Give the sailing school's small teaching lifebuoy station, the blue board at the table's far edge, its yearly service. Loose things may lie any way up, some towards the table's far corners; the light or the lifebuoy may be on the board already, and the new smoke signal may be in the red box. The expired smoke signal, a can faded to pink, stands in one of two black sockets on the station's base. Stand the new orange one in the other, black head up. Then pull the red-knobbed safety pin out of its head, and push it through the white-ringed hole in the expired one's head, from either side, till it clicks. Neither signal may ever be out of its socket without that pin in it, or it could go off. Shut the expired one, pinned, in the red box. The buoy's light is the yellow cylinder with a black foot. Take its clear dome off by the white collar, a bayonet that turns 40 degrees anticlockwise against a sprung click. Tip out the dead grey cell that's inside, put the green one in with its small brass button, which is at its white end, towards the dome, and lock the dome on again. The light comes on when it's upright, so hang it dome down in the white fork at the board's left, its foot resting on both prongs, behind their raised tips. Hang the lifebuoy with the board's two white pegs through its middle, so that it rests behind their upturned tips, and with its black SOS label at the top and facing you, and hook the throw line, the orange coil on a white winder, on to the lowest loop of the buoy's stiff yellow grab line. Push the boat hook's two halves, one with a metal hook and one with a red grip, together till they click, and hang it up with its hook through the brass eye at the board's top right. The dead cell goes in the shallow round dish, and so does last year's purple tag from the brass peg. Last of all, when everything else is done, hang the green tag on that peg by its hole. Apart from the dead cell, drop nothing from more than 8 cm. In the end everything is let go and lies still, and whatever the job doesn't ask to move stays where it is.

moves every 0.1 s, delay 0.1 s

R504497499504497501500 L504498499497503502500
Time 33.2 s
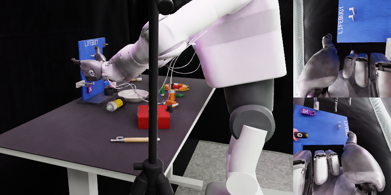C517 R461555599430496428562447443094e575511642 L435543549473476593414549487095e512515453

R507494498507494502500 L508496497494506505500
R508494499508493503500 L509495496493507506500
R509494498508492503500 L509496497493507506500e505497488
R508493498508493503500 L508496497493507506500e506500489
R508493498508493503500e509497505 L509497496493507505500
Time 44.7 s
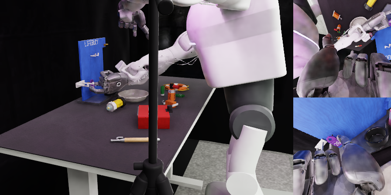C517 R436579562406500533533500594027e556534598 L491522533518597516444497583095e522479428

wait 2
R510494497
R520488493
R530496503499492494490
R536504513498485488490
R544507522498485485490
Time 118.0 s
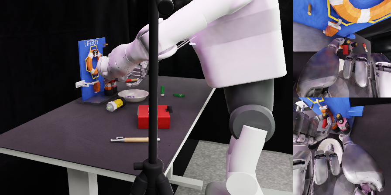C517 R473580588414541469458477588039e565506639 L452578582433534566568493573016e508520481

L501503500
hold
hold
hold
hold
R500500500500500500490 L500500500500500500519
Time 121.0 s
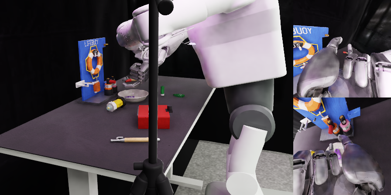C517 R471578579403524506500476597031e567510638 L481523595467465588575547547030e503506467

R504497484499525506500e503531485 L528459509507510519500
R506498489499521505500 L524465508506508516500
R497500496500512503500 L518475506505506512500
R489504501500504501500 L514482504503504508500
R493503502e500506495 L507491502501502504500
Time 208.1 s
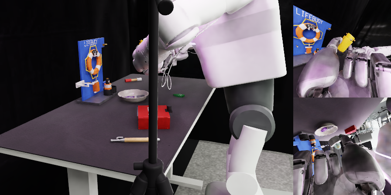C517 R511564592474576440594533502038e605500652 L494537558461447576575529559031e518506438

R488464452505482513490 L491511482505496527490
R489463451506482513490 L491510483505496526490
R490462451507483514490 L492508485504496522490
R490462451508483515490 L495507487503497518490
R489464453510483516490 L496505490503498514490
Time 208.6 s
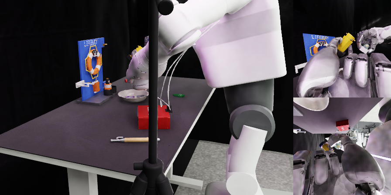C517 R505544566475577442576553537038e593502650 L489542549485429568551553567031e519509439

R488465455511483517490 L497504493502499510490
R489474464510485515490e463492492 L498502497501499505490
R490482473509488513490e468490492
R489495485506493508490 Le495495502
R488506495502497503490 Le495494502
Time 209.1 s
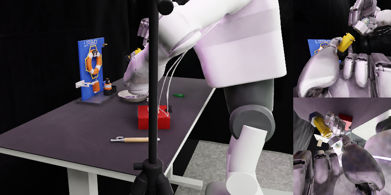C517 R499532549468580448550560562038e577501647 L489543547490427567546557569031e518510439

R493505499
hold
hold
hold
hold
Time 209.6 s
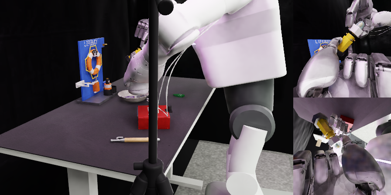C517 R497534549468580448549560563038e574501645 L489543547490426567546557569031e518509440

hold
hold
R499501500501499500490
R497502500
R497501501501498500490
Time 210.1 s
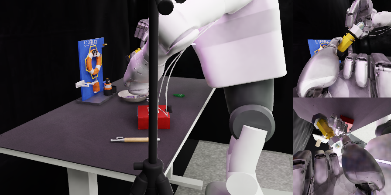C517 R497534549469580449548560564038e574501645 L489543547490426567546556569031e517509440

hold
R498501500
R497502500
R497502500e494492499
R497502499e494491499
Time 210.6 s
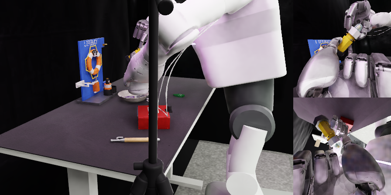C517 R496535549470580449547559565038e572501644 L489543547490426567546557569031e517509440

R496501500
R497502500
R497502500
R497502500
R497503500
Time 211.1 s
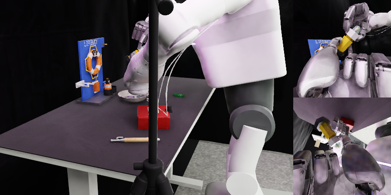C517 R494536549469580449547560565038e570499644 L489543547490426567545556569031e517509440

R497503500e495494499
R497502500e494492499
R496502500
R498501500
hold
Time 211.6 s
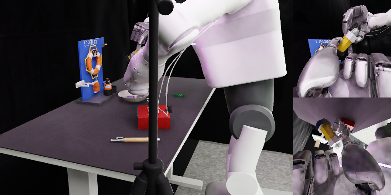C517 R493537549470580449547560565038e570499644 L488543547490426567545557569031e517509440

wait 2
R499500500495504500490
R500501500489508499490
R500501501488510499490
R500501501488511499490
R501501501488511499490
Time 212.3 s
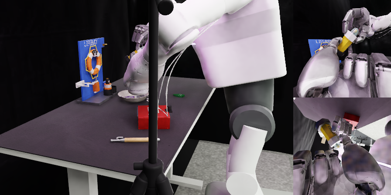C517 R493537549462571440555569546038e573502644 L488543547490426567545557569031e517509440

R501501501488510499490
R500501500488510499490
R500501500488510499490
R500502500488510499490
R500502500488511499490
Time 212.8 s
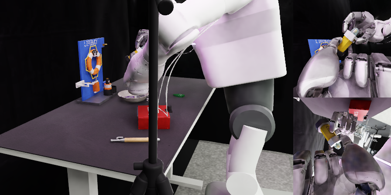C517 R493537549451556433563576518038e578509644 L488543547490426567545557569031e517509440

R500501501488511499490
R500501500488510499490
R500501500493506500490
hold
hold
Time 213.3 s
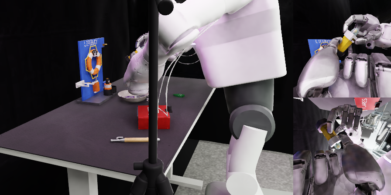C517 R493537549442546433564577497038e581514643 L489543547490427567545557569031e517509440

hold
hold
L500500500500500500523
L500500500500500500523
L500500500500500500517
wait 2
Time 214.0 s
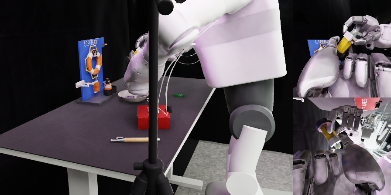C517 R493538549442546433564576497038e581514643 L489543547490426567546556569048e518509440

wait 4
L501510490
L503521481
L506517486500500509500
L507509494500500518500
R497500512501500494490 L511500502502500524500
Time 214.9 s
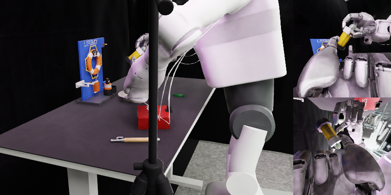C517 R493538549442546433564576497038e581513644 L490550542501426567537563569048e519511440

R493500523501499489490 L516493508505500528500
R492500525499498482490e508486509 L520490508508500529500
R493501523497498476490e507487508 L523489507510501529500
R504499519495497475490 L524488504512502526500
R513496517494496474490 L523487500514502524500
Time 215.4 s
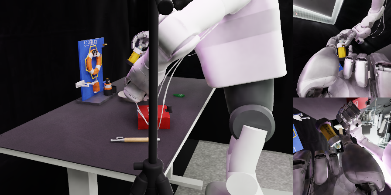C517 R491538561465561429588547497038e586506648 L501544545543428555502562579048e519514442

R526494517493495473490 L517489497513501521500
R535492517493495473490 L512491496511500517500
R539491514493496473490 L511490501506500509500
R542489509493495474490 L510489506502500503500
R536488503493494474490 L506494504e508507496
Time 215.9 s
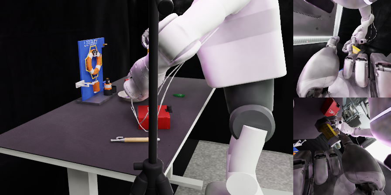C517 R510534568505558418600496503038e594498652 L509538546561434543489547588048e520517443

R528488497493493474490 L501499501e510509496
R515489489493491474490 L501501499
R504490483493489475490
R495491477494487477490
R489492475495486478490
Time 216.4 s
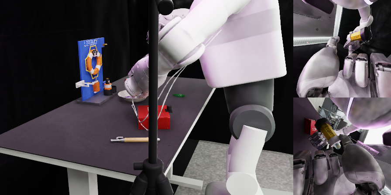C517 R516528561544535417584451524038e588497650 L509537546561434544488547588048e522519442

R490493478496488482490 Le506506498
R491495482497489485490 Le507507498
R493498488499491489490
R496498491499494492490
R498499496499497496490
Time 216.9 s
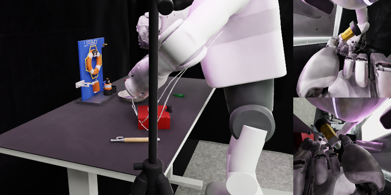C517 R511526553564516425563433540038e570498644 L509537546561434543489547588048e523520442

Re496495499
Re498495500
hold
hold
hold
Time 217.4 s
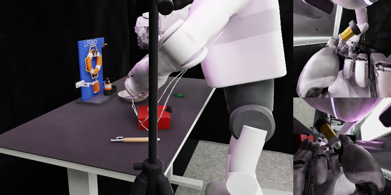C517 R511526553565516426562433540038e568498643 L509537546561434543489547588048e524521442

hold
hold
L507495505503499499500
L513491511506499499500
L513489511505500499500
L512487509503500499500
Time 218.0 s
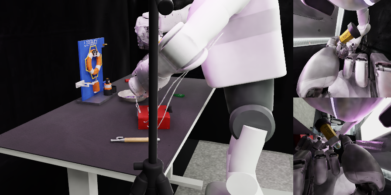C517 R511526553565516426562433540038e568498643 L513534549560431539489542590048e525522443

L508490506e507506498
L505493504e508506497
L503497502
hold
hold
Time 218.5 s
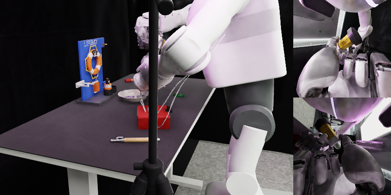C517 R511526553565516426562433540038e568498643 L516531551560430539489541591048e526524443

hold
L499500500500500500460
L499500500500500500460
L500500500500500500471
L500500500500500500471
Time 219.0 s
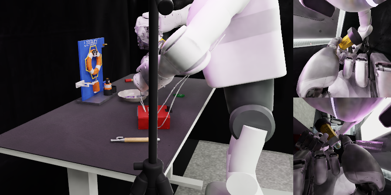C517 R511526553565516426562433540038e568498643 L516531551560430539489541591032e526524443

L500500500500500500471
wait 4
R500500500500500500522
R500500500500500500522
R500500500500500500517
hold
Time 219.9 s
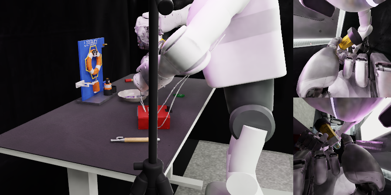C517 R511526553565515426562433540054e567497643 L516531551560430539489541591032e526524443

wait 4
L500500500
R492498508 L500501500
R485496516 L500501499
R485496517 L500500499
R486496516 Le506505499
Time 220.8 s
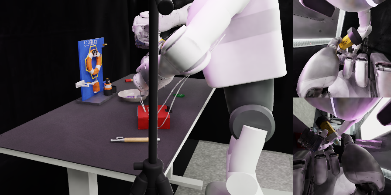C517 R506525558565515426562432540054e566496642 L516531551560430539489541591032e527524442

R492498509e495491499 L498503493499498494490e510504494
R499500502e497490500 L496508487498497487490
L485512485496495481490
L476513485494493476490
L467515489493493474490
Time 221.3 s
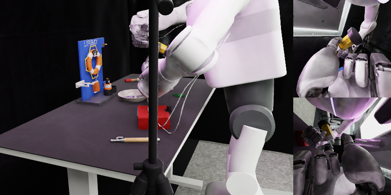C517 R504524560565515426562433540054e565494642 L509535545534419547494548587032e530523438

L460516494492493473490
L458516498493493473490
Re498493500 L457517499494494472490
Re498491500 L459518500496495471490
L462519501497496472490
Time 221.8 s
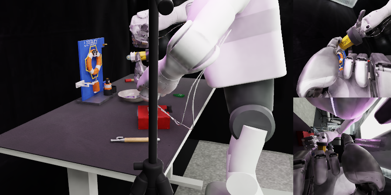C517 R504524561565516426562433540054e564493642 L487546543482421558514557581032e530521436

L465521500498496472490
L466521499500495471490
L468523498501494471490
L470525496501494472490
L471527495501494472490
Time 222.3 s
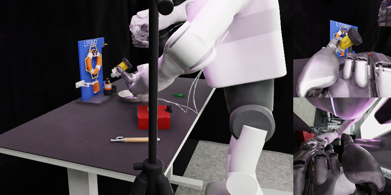C517 R504524560565516426562433540054e564492642 L469560542437446555534545583032e528522439

Re498491500 L472528495502493472490
Re497490500 L474528494503493472490
L475527494504493472490
L476523496507493473490
L478519498510493475490
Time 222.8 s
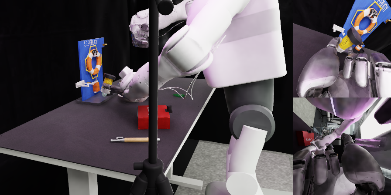C517 R504524560565516426562433540054e564490642 L455576539411486543540519589032e527525443

L481511501510494481490
L482505503510495487490
L482501505506497494490
Re498491499 L482498506
Re498491499 L489497503
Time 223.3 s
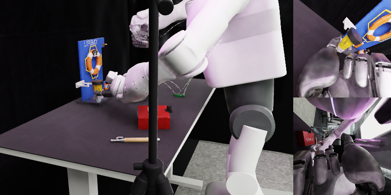C517 R504525560565515426562433540054e564489642 L445580541407501536536501593032e525528449

L497498501
hold
L499498499
L499498499
L499498499
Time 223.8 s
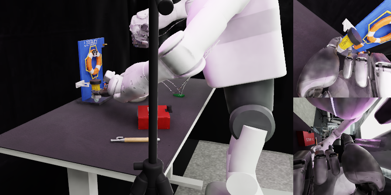C517 R504524560565516426562433540054e563488641 L444579541407501536536500593032e524528451

hold
hold
hold
L498500500501499500490
L497500501501498501490
L497499501501497501490
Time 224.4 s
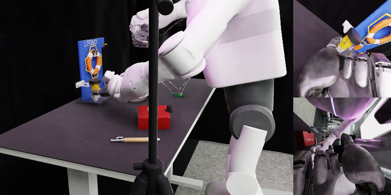C517 R504524560565516426562433540054e563487641 L443579541406500535535499594032e524529451

L497499501
L496500501
L496501501
L496500501
L496499501
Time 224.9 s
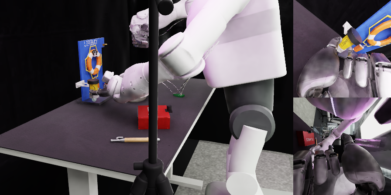C517 R504524560565516426562433540054e563487641 L441579542406499533533499594032e524529453

L497499501
L498500502
L497500502
L496499502
L496499502
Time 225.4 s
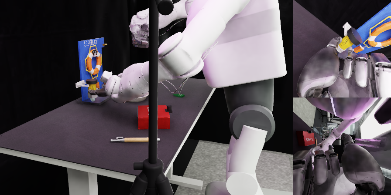C517 R504524560565516426562433540055e563487641 L439579542406499533533499594032e523530454

L498499501e503504503
L498499501e503505503
L497501501
L496501501
L496500502
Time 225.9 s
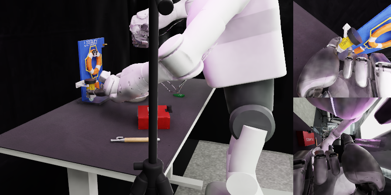C517 R504524560565516426562433540055e563487641 L438579543405499533533499595032e523531456

L498499502
L498499502
L497500501
L496500501
L496500502
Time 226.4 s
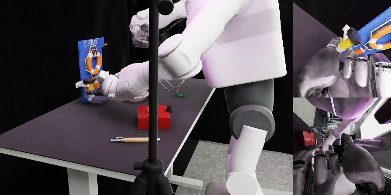C517 R504524560565516426562433540055e563487641 L436579543405499533533499595032e523531458

L497499502
L498499502
L497500502
L497500502
L497499501
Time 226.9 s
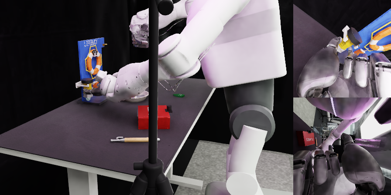C517 R504524560565516426562433540055e563487641 L434579544405499533533499595032e522531459

L497500501
L498501501
L498502502
L497502502e503505506
L498501501e503505504
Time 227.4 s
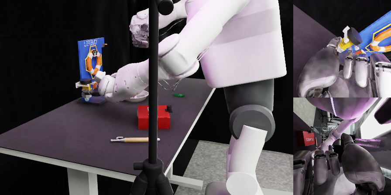C517 R504524560565516426562433540055e563487641 L432579545406499533533499594032e521531461

L501503500
L501504500
L500504501
L500503501
L500502500
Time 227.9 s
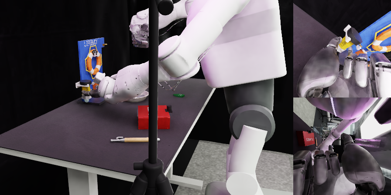C517 R504524560565516426562433540055e563487641 L433581545405499533533499594032e522532462

hold
L500500500
hold
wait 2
R496506512504503501474 L500500500500500500522
R493513525508505502474 L500500500500500500522
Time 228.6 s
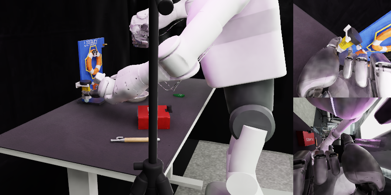C517 R503525562564517425563432538040e564487642 L432581545406499533533499594032e522532462

R489521539512508503492 L500500500500500500517
R487525549515510504500
R486527554517511504500 L514500495
R485528555517512504500e513491507 L527501491
R486528556518512505500e512491506 L526501487495503505500
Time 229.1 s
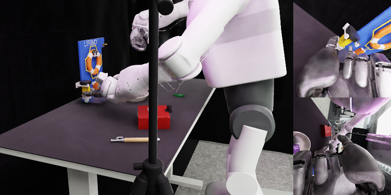C517 R496539588548543423572431505029e571485646 L439581543406499533533499594048e524532458

R487527556518512505500 L523498488489507511500
R488528557518512505500 L517497488484510517500
R489528557518512505500 L512496488482511520500
R488528556518512505500 L510494488482512522500
R489528556518512505500 L510494488482513522500
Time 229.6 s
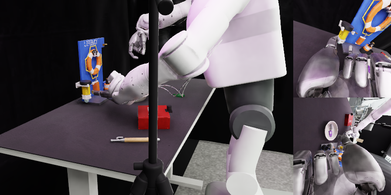C517 R489554619525572435575444466029e576484649 L448580537417483553544538581048e526526446

R490527556517512505500 L511494487483513522500
R489527557517512505500 L512494486484513522500
R490527557518512505500 L512494486484513522500
R491527556519512505500 L511494486483513522500
R492528554520513506500 L512495486483514522500
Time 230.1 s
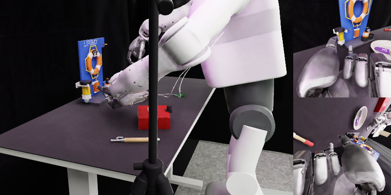C517 R483569651503592461568469433029e576487648 L455577530444475579536578550048e525517438

R492528552520513506500 L512496485484515522500
R494527540518512505500 L512496485484515522500
R495525527517511505500 L512495485484515522500
R497522513510506503500 L511496485485515521500
R498520502504502501500 L510496486485514520500
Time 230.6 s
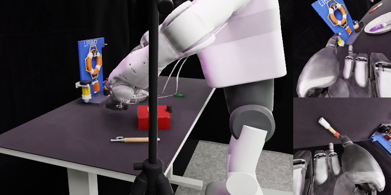C517 R480582670489599492554499416029e573493646 L461575522480487597508599515048e526508431

R499511500 L509496488487512517500
R500503500 L507497489489511514500
L505498492492509510500
L504499494494506508500
L503500497497503504500
